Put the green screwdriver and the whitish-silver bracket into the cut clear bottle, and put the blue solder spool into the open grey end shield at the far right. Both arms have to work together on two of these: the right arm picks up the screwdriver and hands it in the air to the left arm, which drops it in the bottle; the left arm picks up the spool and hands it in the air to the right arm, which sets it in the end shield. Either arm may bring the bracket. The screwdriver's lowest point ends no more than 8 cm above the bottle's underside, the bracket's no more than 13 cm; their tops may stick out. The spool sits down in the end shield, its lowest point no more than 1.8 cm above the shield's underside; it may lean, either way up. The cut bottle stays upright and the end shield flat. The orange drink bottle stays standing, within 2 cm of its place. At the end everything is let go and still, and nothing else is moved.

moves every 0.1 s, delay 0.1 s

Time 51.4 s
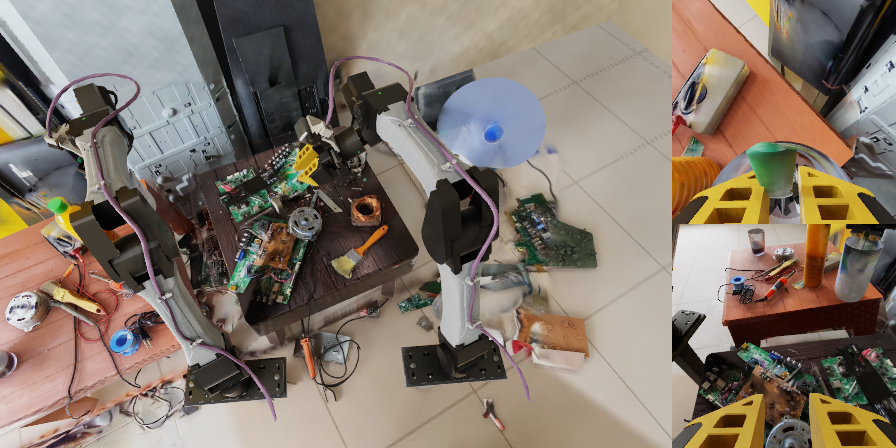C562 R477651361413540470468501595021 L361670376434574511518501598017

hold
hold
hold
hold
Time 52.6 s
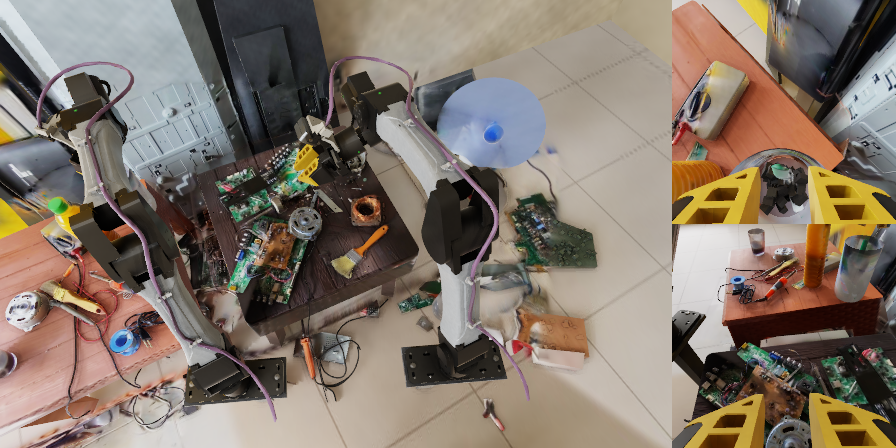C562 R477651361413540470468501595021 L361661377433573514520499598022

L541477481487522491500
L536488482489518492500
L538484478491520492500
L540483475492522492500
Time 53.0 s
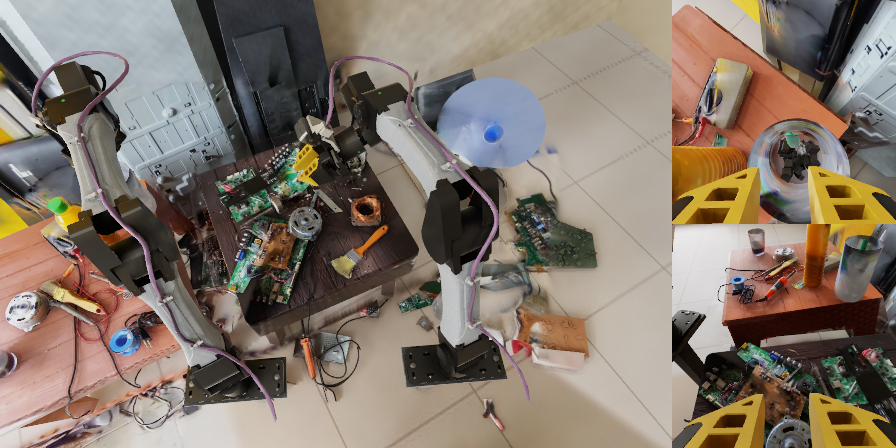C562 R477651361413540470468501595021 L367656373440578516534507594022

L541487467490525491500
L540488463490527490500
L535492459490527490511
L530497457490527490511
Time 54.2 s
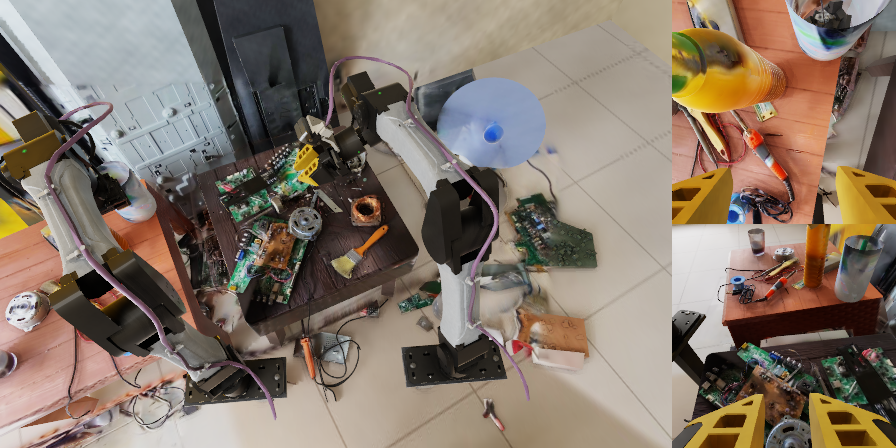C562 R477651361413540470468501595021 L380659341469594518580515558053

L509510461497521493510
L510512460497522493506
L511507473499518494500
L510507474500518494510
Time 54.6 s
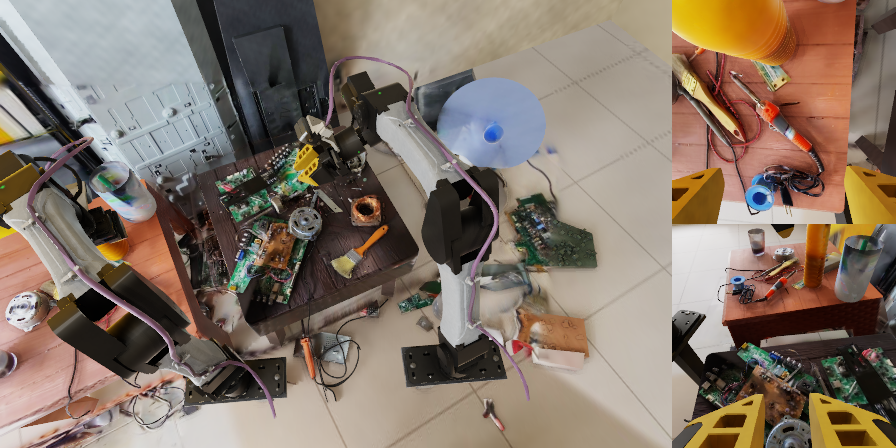C562 R477651361413540470468501595021 L379664327478596516588513545063

L511510472501519494510
L510515463500520493506
L510509473501516495500
L510508477502518496505
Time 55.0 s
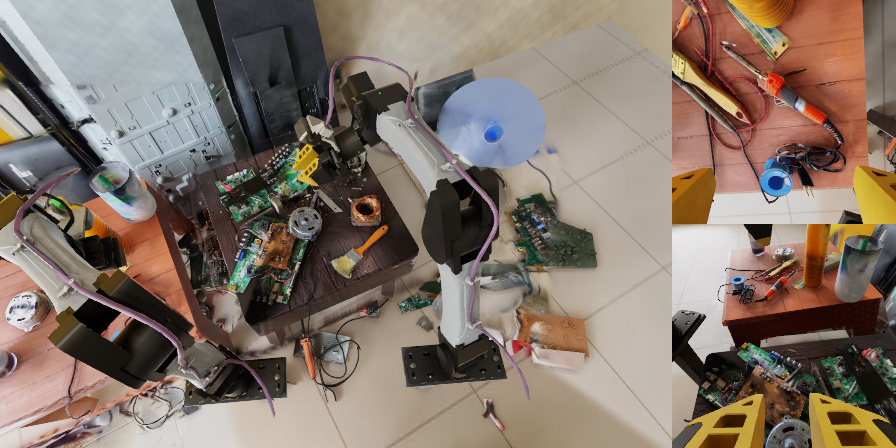C562 R477651361413540470468501595021 L379669316485598514594509533072

L511511475502519496505
L509515467502519495500
L508509477503515496500
L508510480504517497500
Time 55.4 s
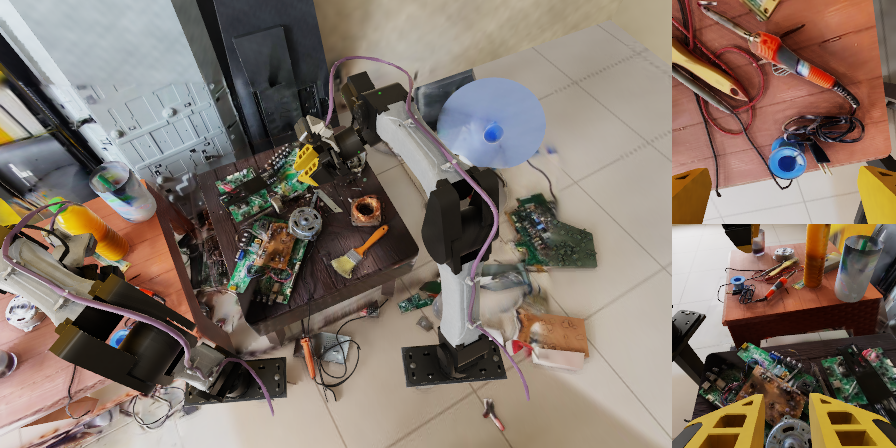C562 R477651361413540470468501595021 L379675305492599513598505521077

L508512479504518497500
L508517472503517497500
L507512479503515498500
L507511488504514498500
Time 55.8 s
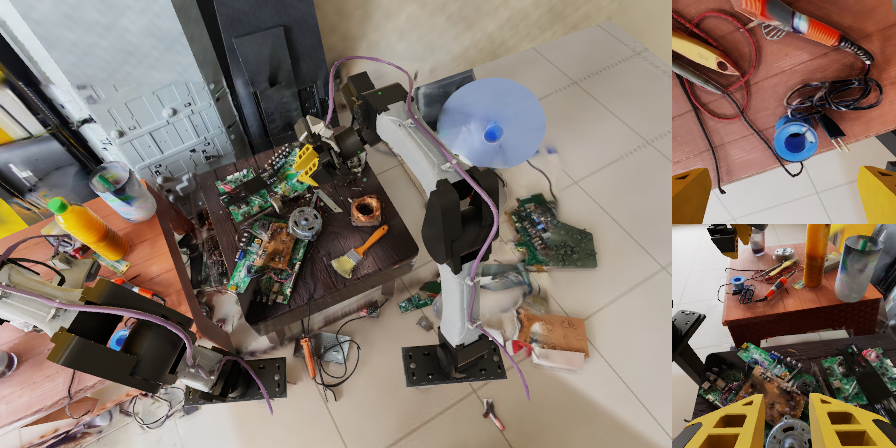C562 R477651361413540470468501595021 L379680296497599512600502509077

L506511493505513499500
L506513494504511498500
L506512495504509498500
L505510498504507498500
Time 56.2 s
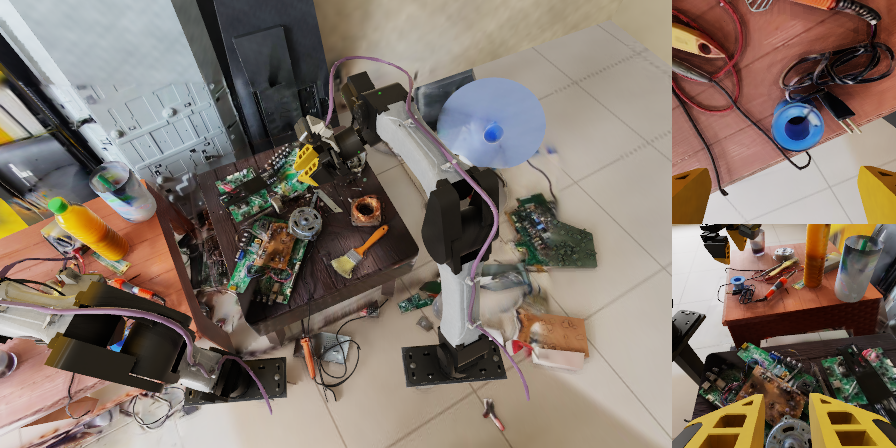C562 R477651361413540470468501595021 L379684291499599512600501499077

L506510499504506497500
L506510499504505496500
L507510500504505496500
L507511500503504496500
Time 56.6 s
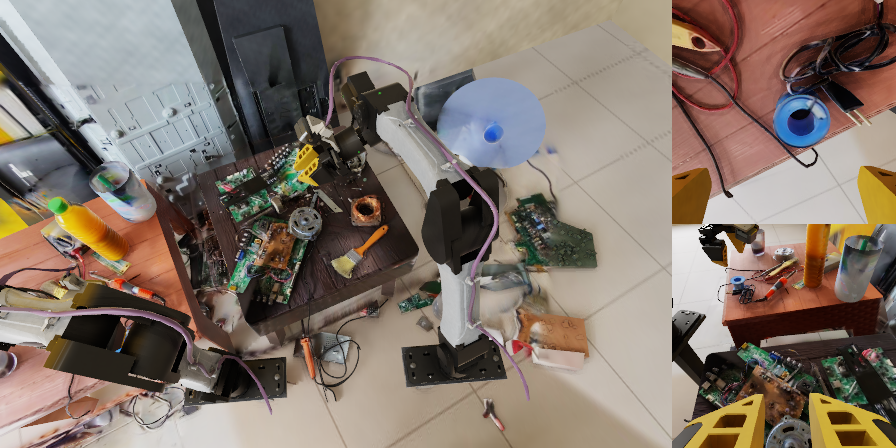C562 R477651361413540470468501595021 L379686288498599512600502494077

L508511500503504495500
L508508501503503495500
L508506502503502495500
L508504503504501496500
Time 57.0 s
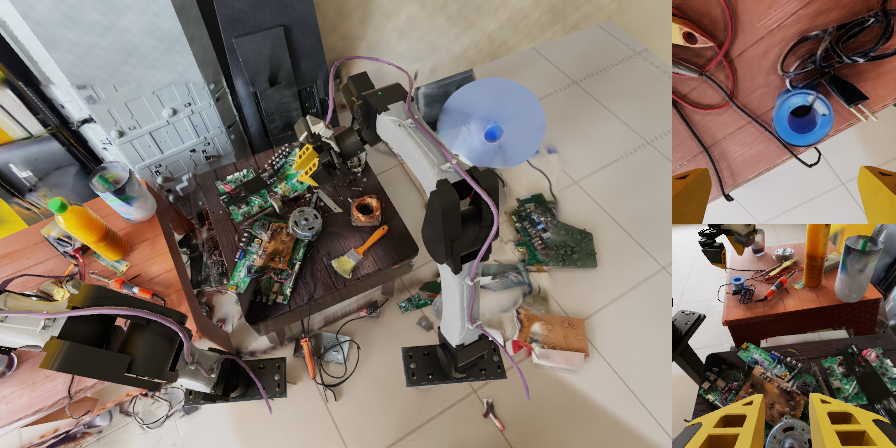C562 R477651361413540470468501595021 L378688287499599512600502491077

L509504503504501496500
L509504503504501496500
L509504504504501495500
L508502505503500496500
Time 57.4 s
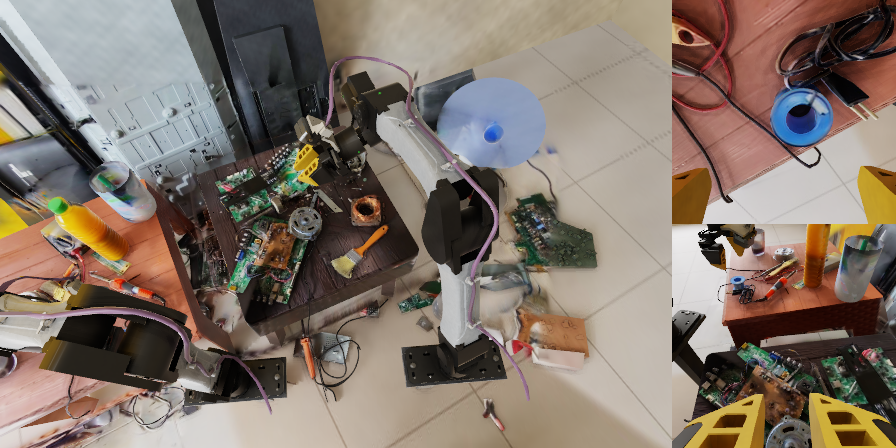C562 R477651361413540470468501595021 L379689287500599512599501490077

L506501504502500497500
L506501502501500497500
L505501501
L505501500
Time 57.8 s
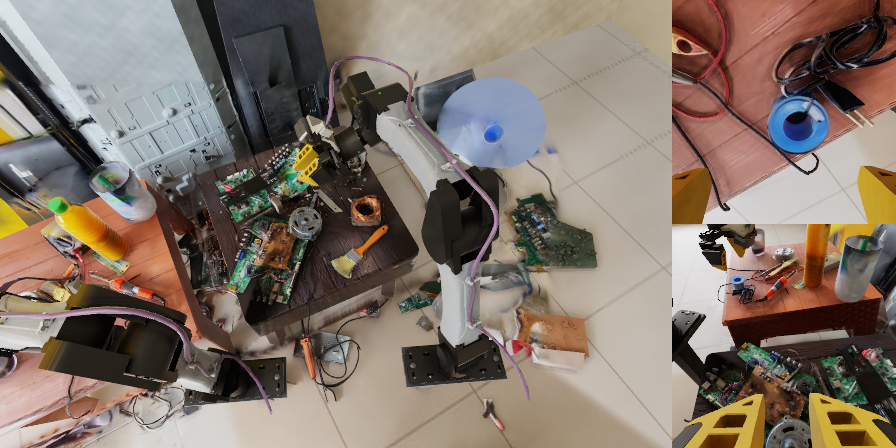C562 R477651361413540470468501595021 L379689288501599515599501490077

L505501500
L504500499
L503500500
hold
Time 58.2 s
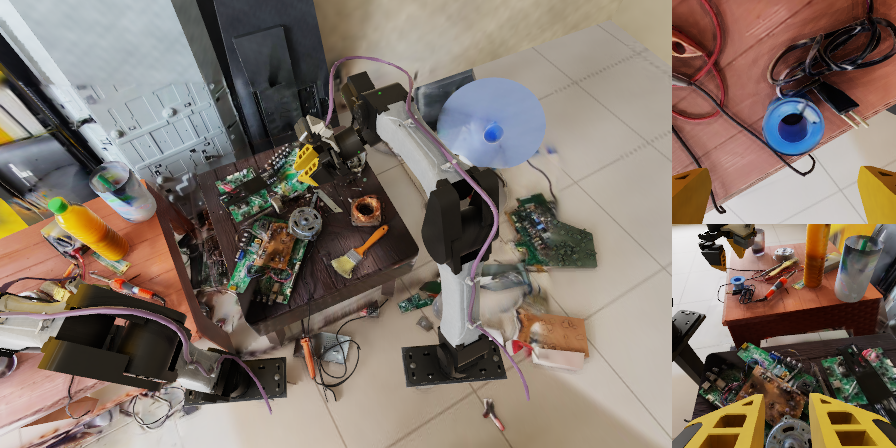C562 R477651361413540470468501595021 L380689288503599515599499490077

hold
hold
hold
L501506502498499501500
L503513504495500501500
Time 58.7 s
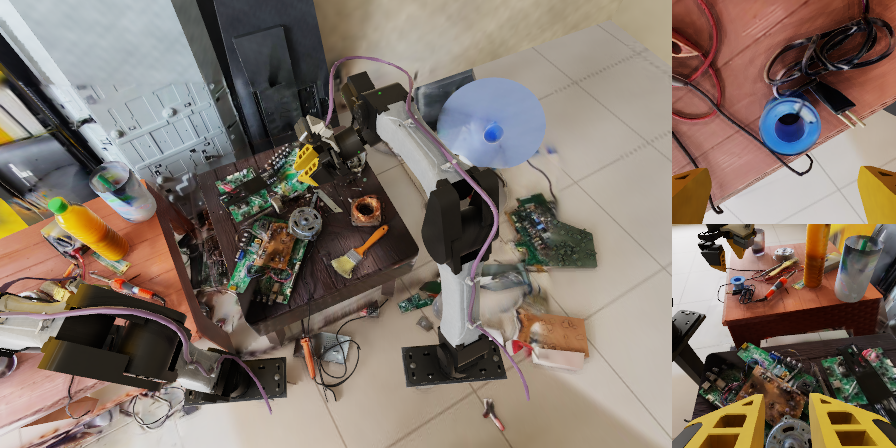C562 R477651361413540470468501595021 L381690288503599515599498490077

L503522504494499502500
L496525503494499504500
L490521500495498506500
L485518499496498507500
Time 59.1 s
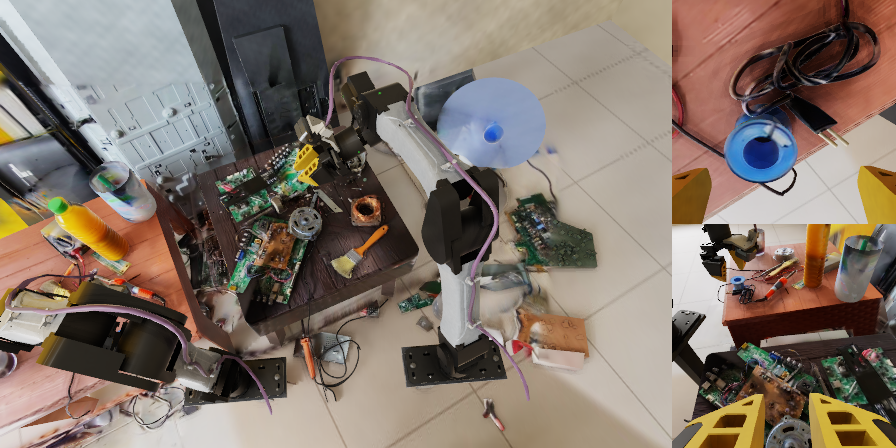C562 R477651361413540470468501595021 L386696290509599511599493489077

L485514500497499508500
L485513500498499507500
L487510500498499507500
L487509500498499507500
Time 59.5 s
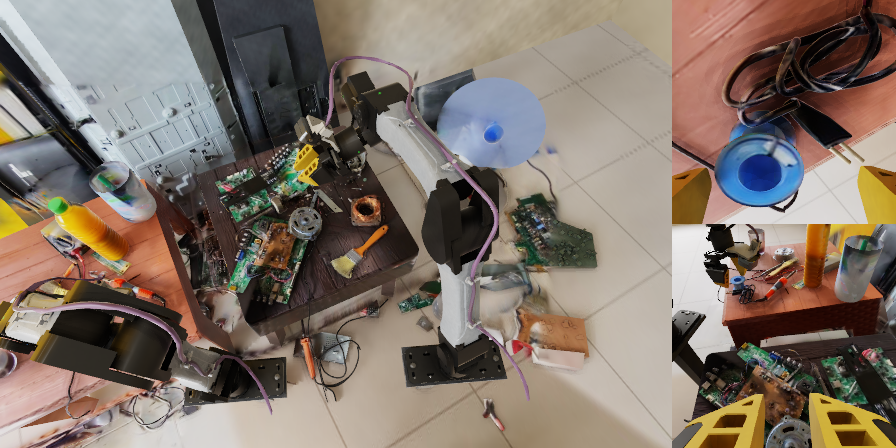C562 R477651361413540470468501595021 L385701290508599510599493490077

L488509499498499506500
L488509500499500506500
L488509500499500506500
L488508499499500506500
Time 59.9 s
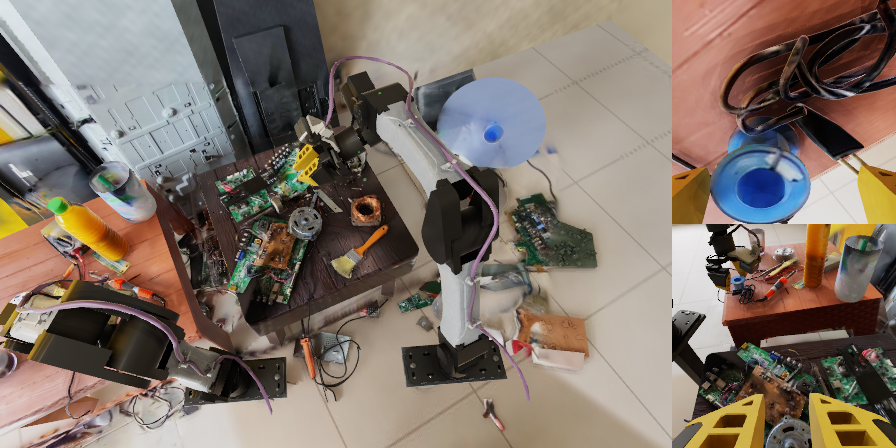C562 R477651361413540470468501595021 L385703290507599509599494490077

L488506499499500506500
L488504499498500506500
L488503500498500505500
L489502499498500505500
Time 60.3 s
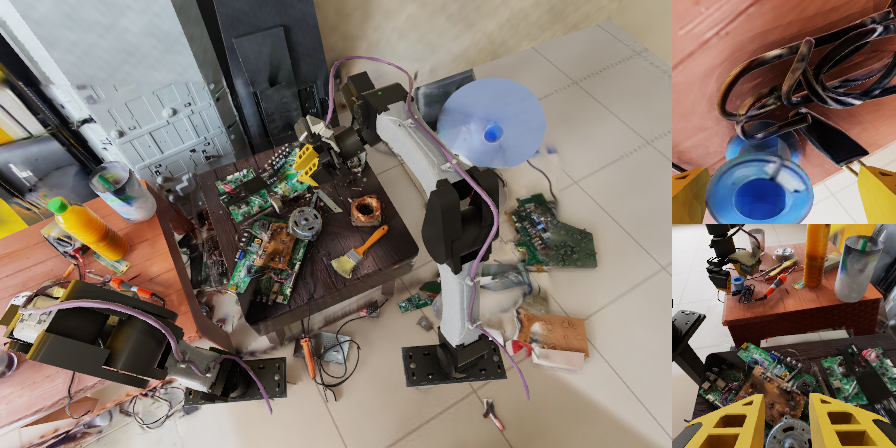C562 R477651361413540470468501595021 L385705290507599510599494490077

L489502499499500505500
L488501500499500506500
L490500500499500505500
L493500499499500504500
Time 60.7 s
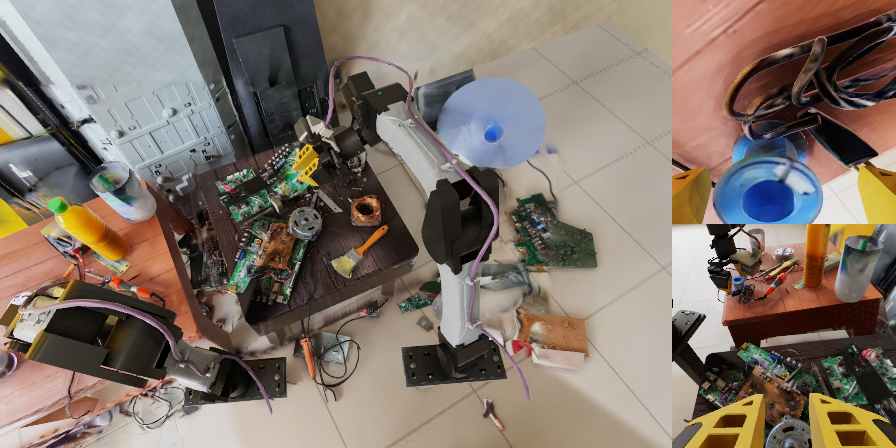C562 R477651361413540470468501595021 L384705289505599509599496490077

L495500500
L497500501
hold
hold
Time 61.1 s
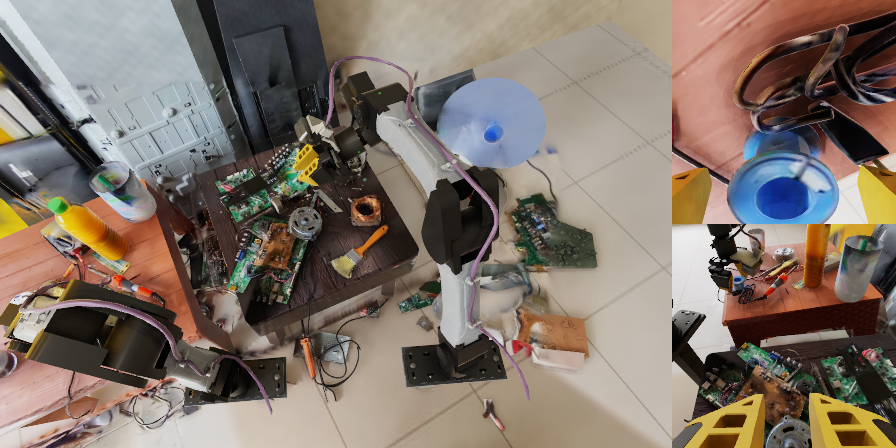C562 R477651361413540470468501595021 L382705289502600508599499490077

hold
hold
L501499500500500499460
L501499500500500499460
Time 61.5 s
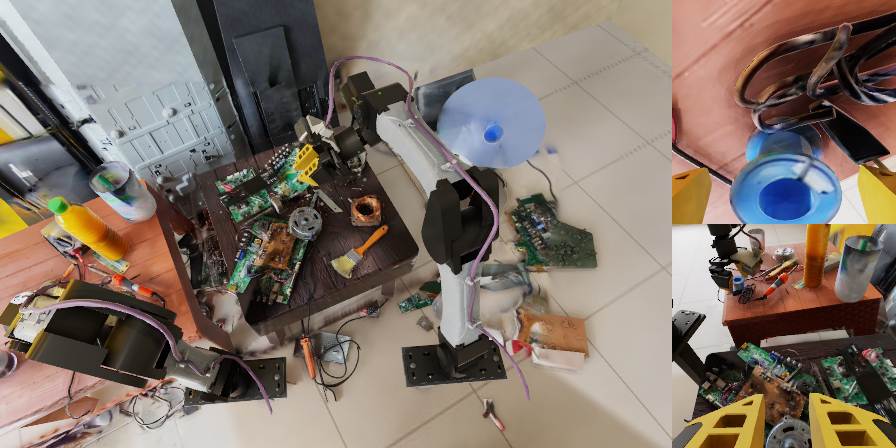C562 R477651361413540470468501595021 L382705289502600508599499490068

L501499501500500499460
L501499500500500499460
L501499500500500499460
L501499500500500499460
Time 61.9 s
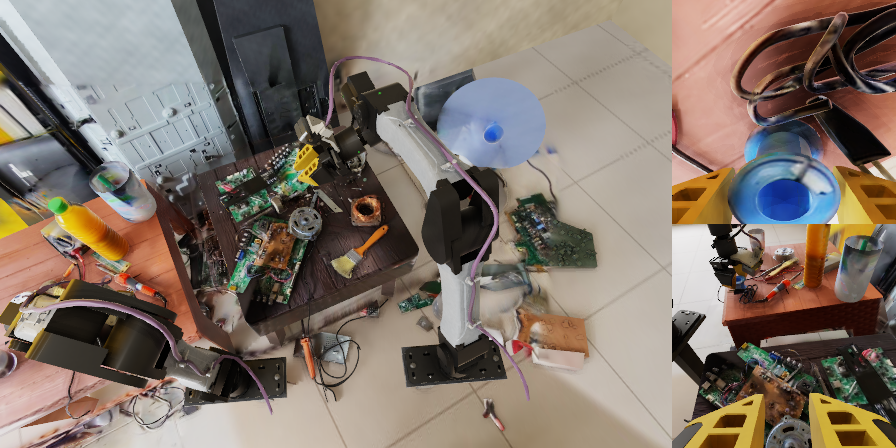C562 R477651361413540470468501595021 L382705289502600508599499490049

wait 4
R500498500497502500500 L502489496
R500497499493504500500 L502478493
R501495498488507500500 L508467502504500498490
R501491496486508500500 L513459511508501498490
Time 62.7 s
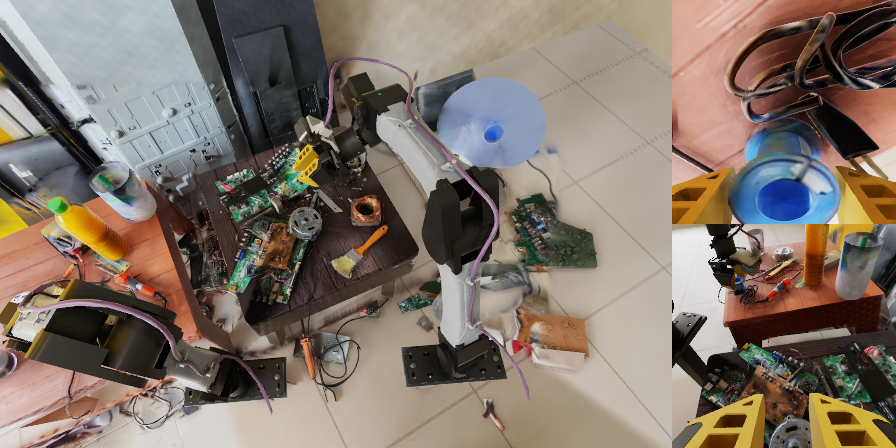C562 R477652360413540470470506595021 L383704289504600507599497490049

R501487497486508501500 L519458517511501497490
R500485498486508502500 L527463525514501495490
R501487499485508502500 L533471531515500494490
R501488499484509501500 L537475536517500493490
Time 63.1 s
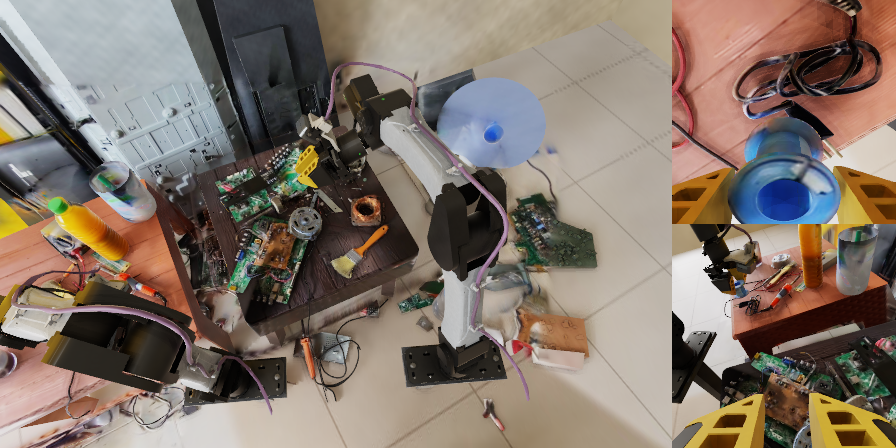C562 R477650359412537472478519596021 L386694293506599515599496489049

R501490501488507501500 L528480527513499495490
R502489501488507502506 L529483526514498494490
R502488501488507502506 L533485528514498493490
R503489501485507502500 L538484534517498492490
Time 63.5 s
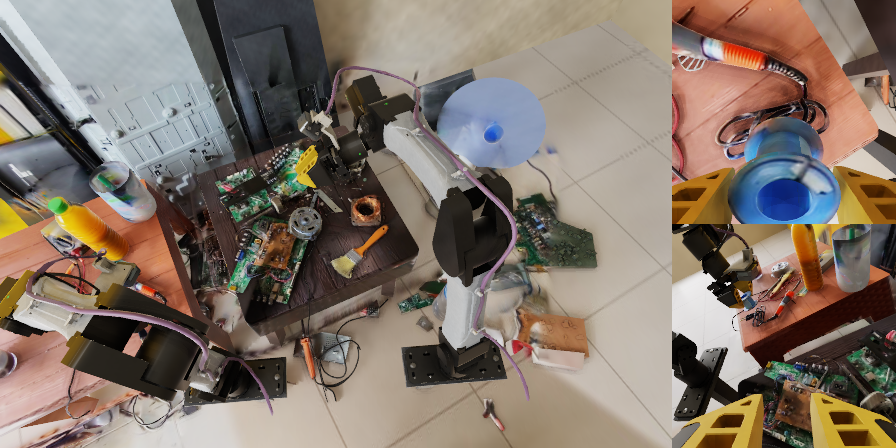C562 R477648358410534473484533593024 L393689302510596526599493488049

R503489502490506502500 L531486526514498494490
R503489502489506502510 L531486525514498493490
R503489501488506501510 L532485527515498492490
R503488500486507501505 L538483533518499491490
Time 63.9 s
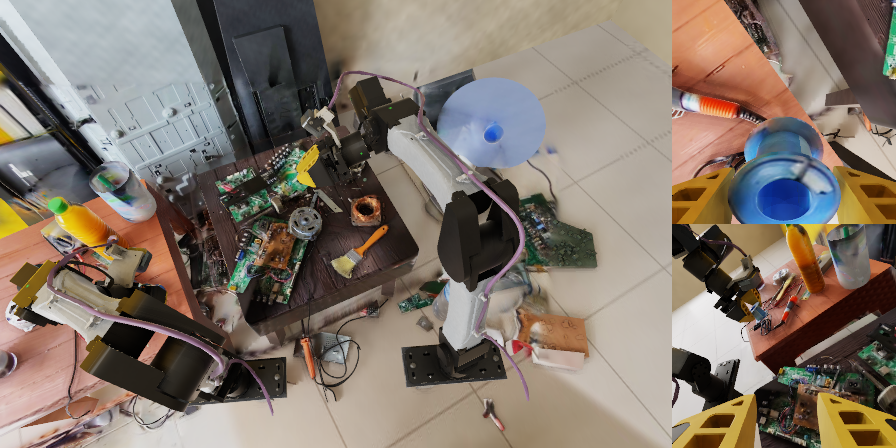C562 R478647357409531474490544589032 L401686310515592537599490487049

R503489501490505502500 L528485525515498494490
R504489501489506502509 L527483526516498494490
R504488502488506502509 L526481529518499493490
R505489501486507501505 L530480533520501493490
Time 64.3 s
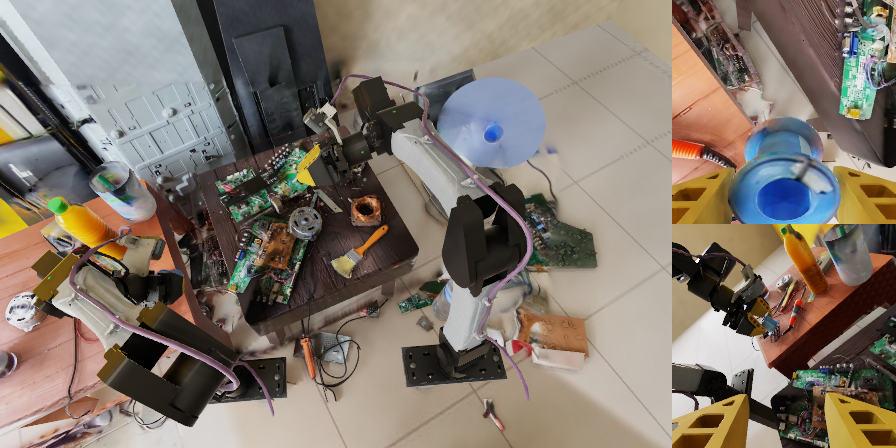C562 R478645357407529475495556583041 L411682317521586546598483486049

R504487500485507501510 L531476535522501492490
R505487500484507501509 L532474536523501492490
R504487501485507502505 L528474533522501492490
R505487501484507502509 L529472533523502491490
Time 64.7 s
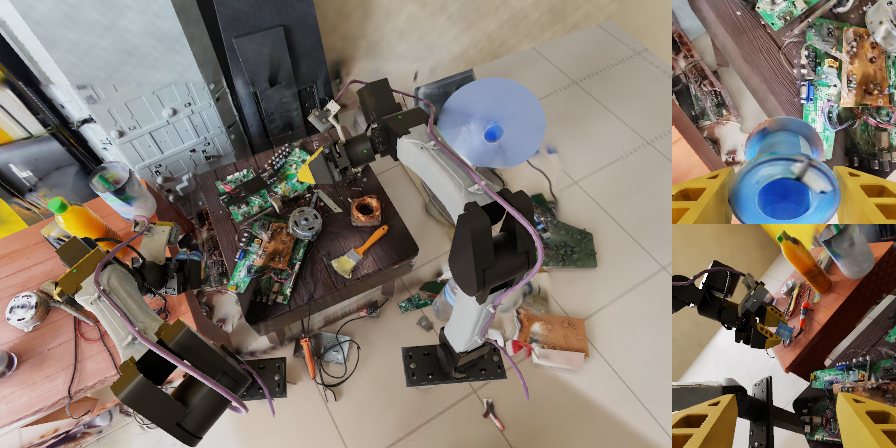C562 R479643355406526477501568573052 L421678325529577557596477481049

R505487501483507501509 L529470533524503490490
R504487502485506501505 L526471530522504491490
R505487502485507501510 L527468529523506491490
R506488501483507501510 L528465529524507490490
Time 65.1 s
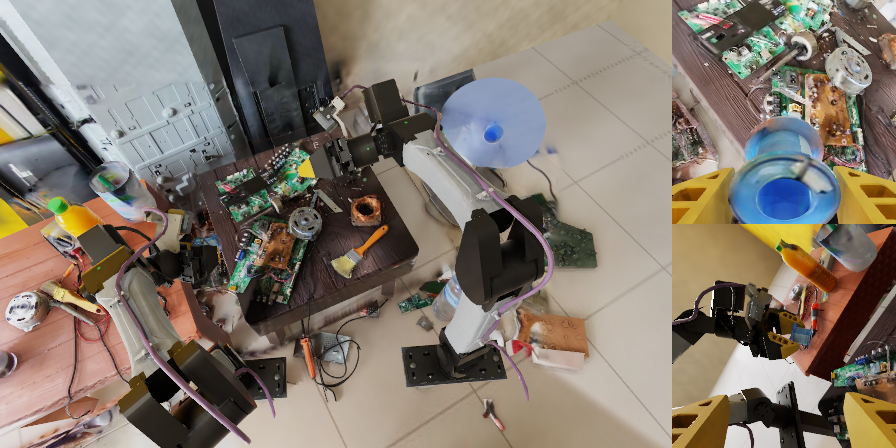C562 R480641355405523479506580559062 L430673333538565566592471475049

R505489501486506501505 L526467525522507492490
R505486502485507502509 L528463524523508491490
R505487501484507502509 L529460525524509491490
R505488502486506501505 L525464521522508492490
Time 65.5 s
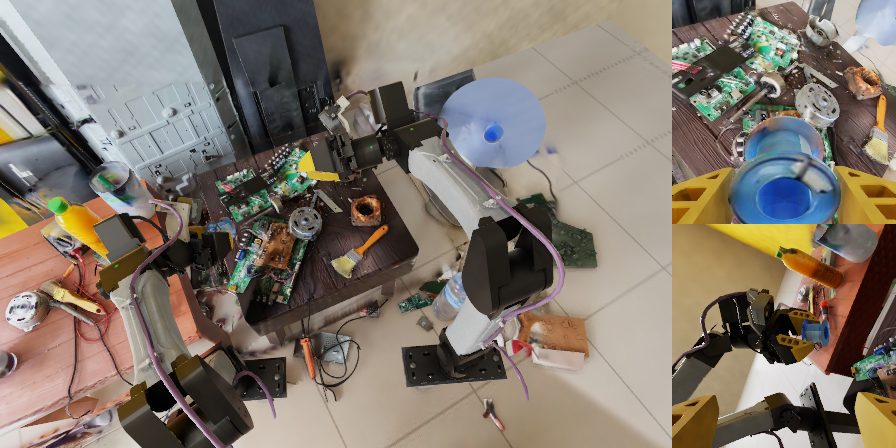C562 R482639353404520481510590543075 L439668339548552571588466466049

R505486503486506501500 L527461520523510491490
R506486502484507501500 L528457519525511491490
R506488501487506502500 L526460515523511493490
R507487501485506502500 L528456513524512493490
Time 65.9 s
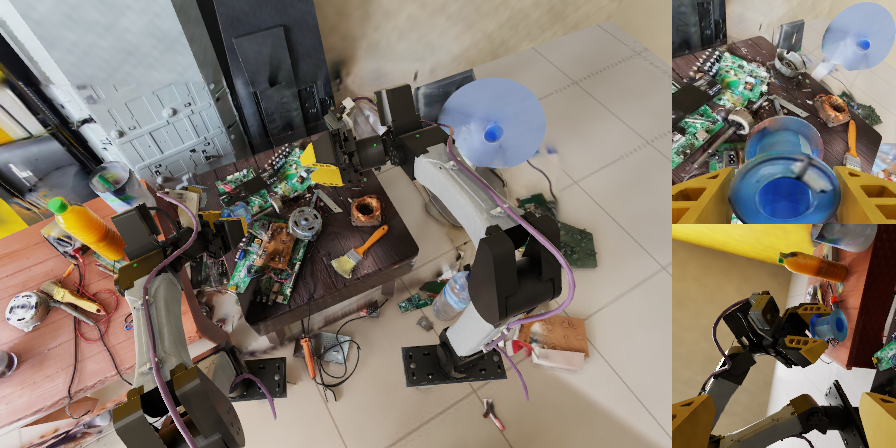C562 R483637353403518483513596526077 L447662344558538572581461455049

R506486502484506502500 L529451512525514492490
R505488503487506502500 L526456509523513494490
R506488502486506502500 L527454506523514494490
R507487501484506502500 L528454505523515493490
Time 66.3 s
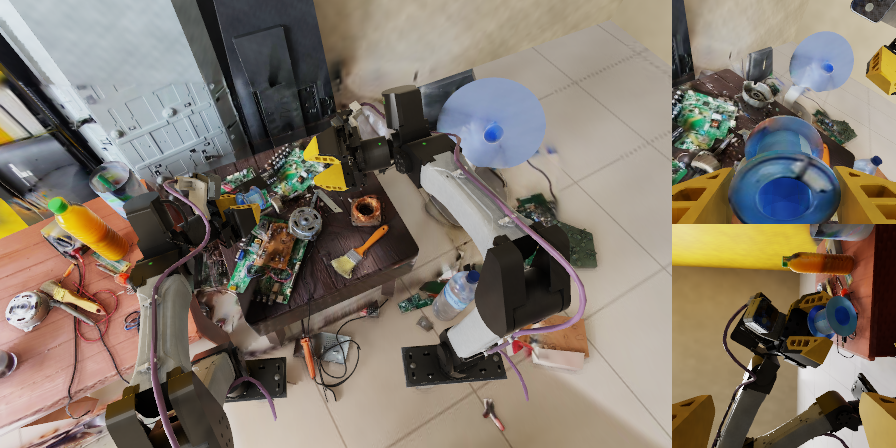C562 R485635352402515485514599508077 L455654348568523569572461442049

R506488502487505502500 L525461503520513495490
R506488502487505502500 L525460500520514495490
R506489502487505502500 L523458498520513495490
R507490502487505502500 L524460497520513495490
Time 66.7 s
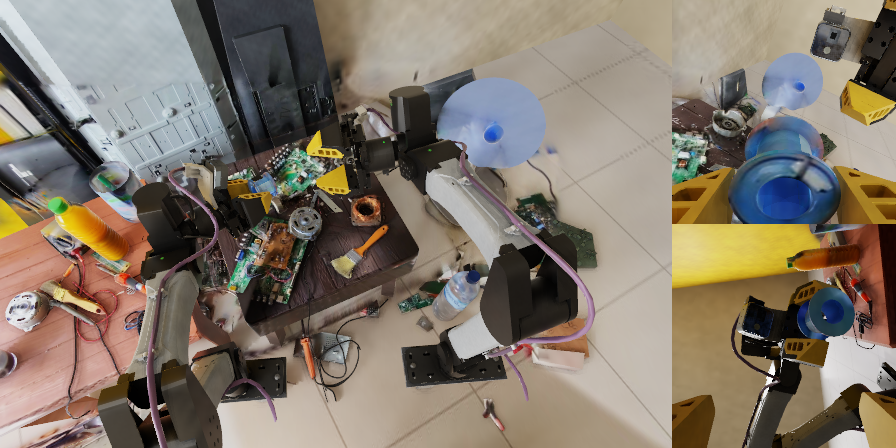C562 R486632351402513487514599490077 L463646350577510562561462430049

R505490503492504502500 L517468496518510497490
R503491504497503502500 L514470494517508498490
R502494504 L512473493516507499490
R502496504 L513474493515507499490
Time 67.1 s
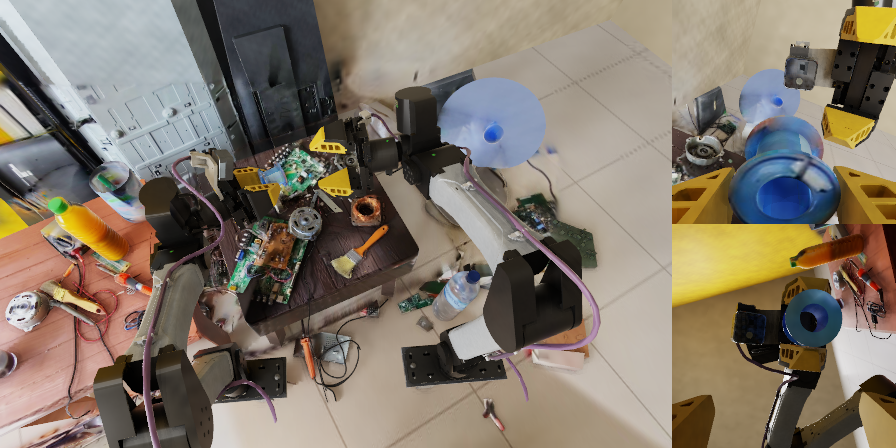C562 R487631351401511488513597479077 L468640351583501555552464422049

R502496504503501501500 L511477494514506499490
R502495504504501501500 L509478494514505499490
R502496503503501501500 L508478494514504500490
R501496503503501501500 L508478494514504500490
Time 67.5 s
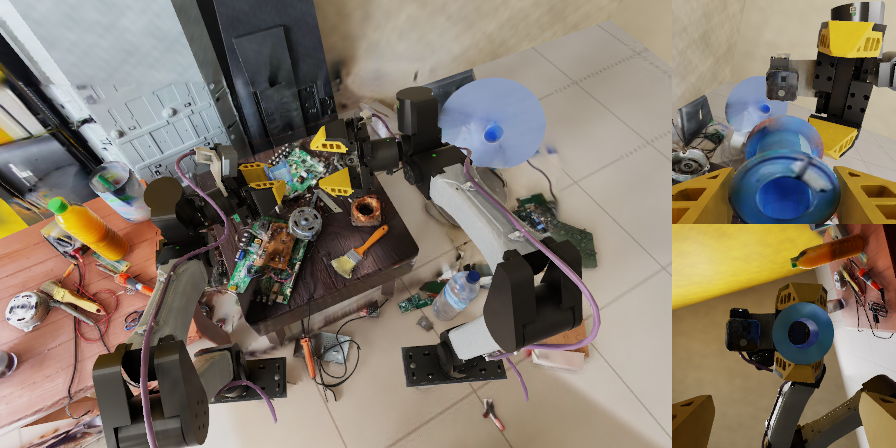C562 R487631351401510489512597478077 L471637350587496550546466418049

R500497502 L508478494514504500490
R500498501 L507479495513503500490
L504480495513502500490
L502481495513500501490
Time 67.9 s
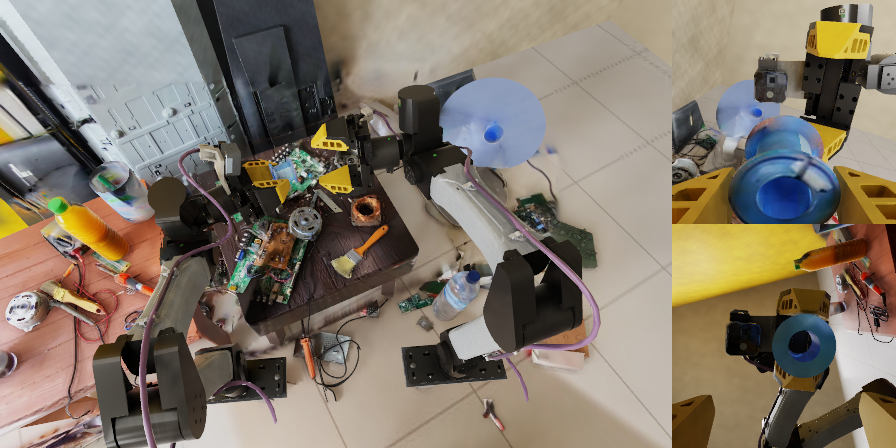C562 R488630351401509490511597481077 L474635350588494546542467415049

L501482496512500501490
L501483496511499501490
L501483496511500501490
L501485496511500501490
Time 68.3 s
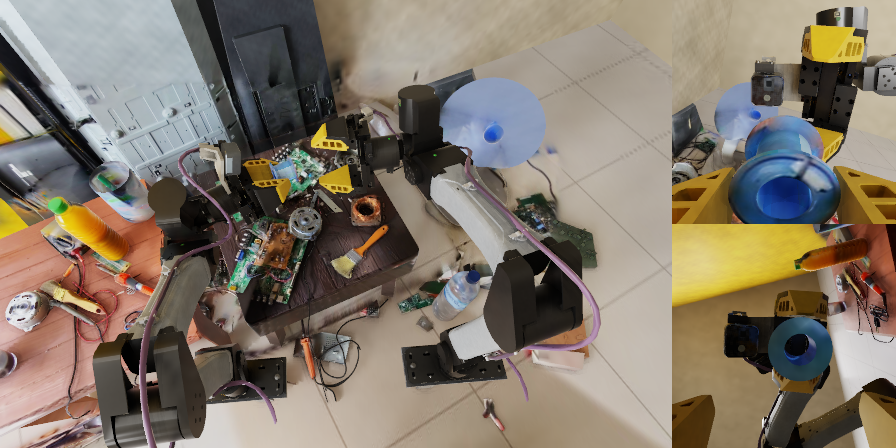C562 R488630351401509490511597480077 L474634350589493546541469415049

L501486497509500501490
L500489497507500501490
L500492498505500501490
L500495499503499500490
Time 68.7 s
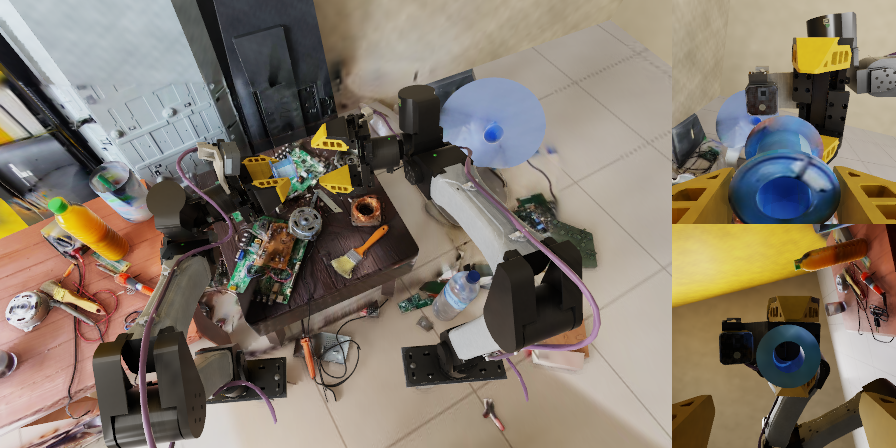C562 R488630351401509490511597480077 L474632349589491545541475413049

L500497499
hold
hold
hold
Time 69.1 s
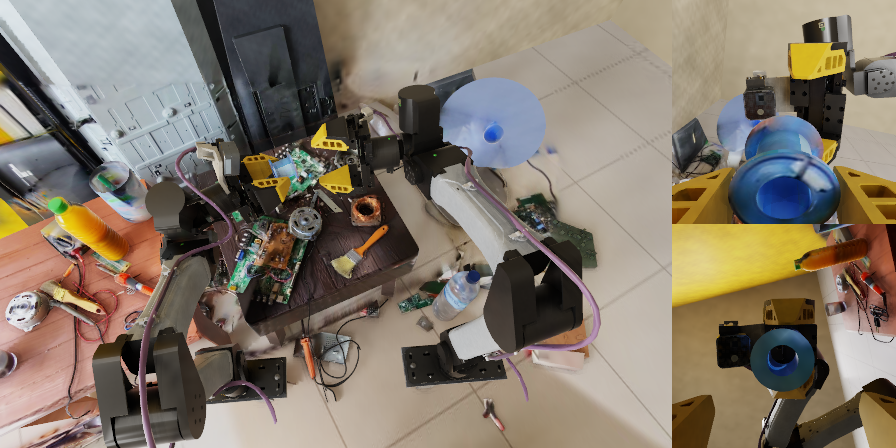C562 R488630351401509490511597480077 L474631349589490544541477412049

hold
L499501502
L499501502
L499501502
L499501502
L499502501
L500501501
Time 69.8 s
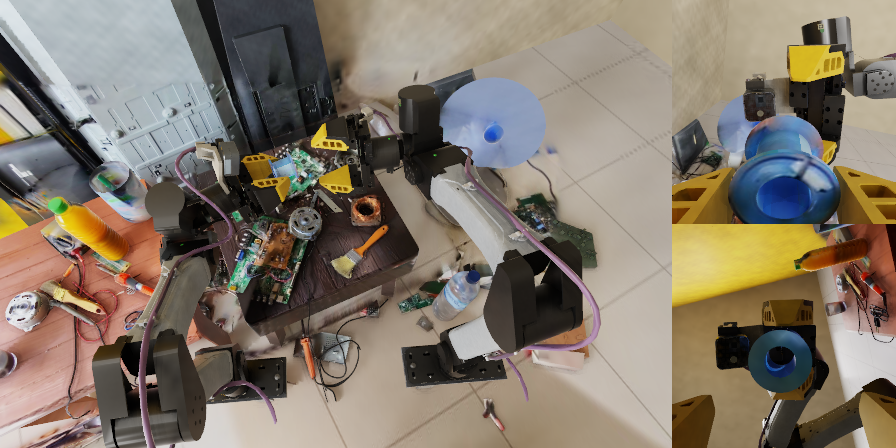C562 R488630351401509490511597480077 L474630349589489545542477412049

hold
hold
hold
hold
